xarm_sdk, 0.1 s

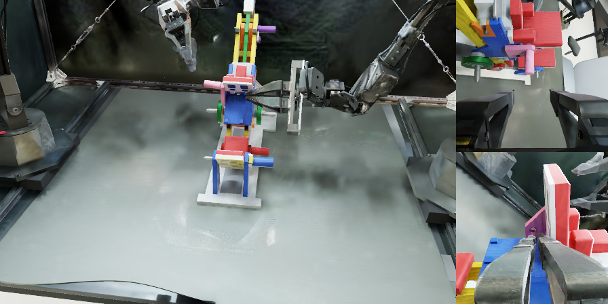R 79 -28 169, -1 100 0, 71 1 71, 0. L 127 106 217, -63 -49 -60, -70 3 71, 39. Camera -745 -87 587, 82 11 -56, 13 -99 0
right.set_servo_cartesian([79.3, -28.3, 168.9, 90.4, -44.9, -179.7])
right.set_gripper_position(0)
left.set_servo_cartesian([126.6, 106.0, 217.4, 130.2, -21.5, -69.4])
left.set_gripper_position(502)

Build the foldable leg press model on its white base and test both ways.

right.set_servo_cartesian([82.6, -27.6, 172.7, 90.3, -44.9, -179.9])
left.set_servo_cartesian([126.8, 105.8, 217.5, 130.2, -21.5, -69.3])
left.set_gripper_position(515)
